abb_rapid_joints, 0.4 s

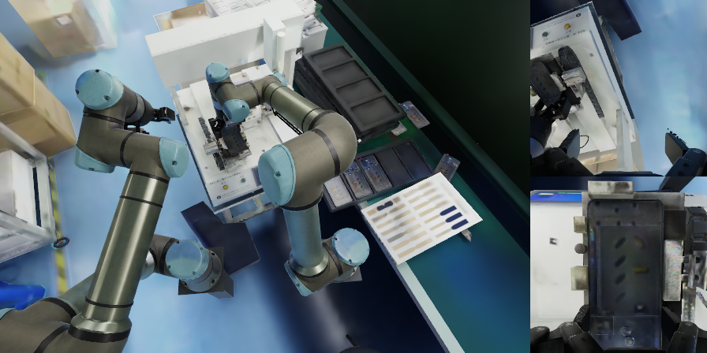R joints 114 -67 90 -114 -91 5, 524 122 151, 0 0 -100, -34 94 0, 75. L joints 73 -127 113 -103 -82 -15, 371 319 427, 47 2 -88, -1 100 1, 88. Camera -192 24 1097, 46 -3 -89, -7 -100 0
T_ROB_R: MoveAbsJ [113.7,-66.7,89.7,-113.6,-90.8,4.7], vmax, fine, tool0;
T_ROB_R: g_MoveTo 74.9;
T_ROB_L: MoveAbsJ [73.0,-126.6,112.7,-103.2,-81.6,-14.5], vmax, fine, tool0;
T_ROB_L: g_MoveTo 87.6;

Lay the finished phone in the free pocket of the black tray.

T_ROB_R: MoveAbsJ [111.6,-73.3,90.5,-108.0,-90.7,3.0], vmax, fine, tool0;
T_ROB_R: g_MoveTo 34.9;
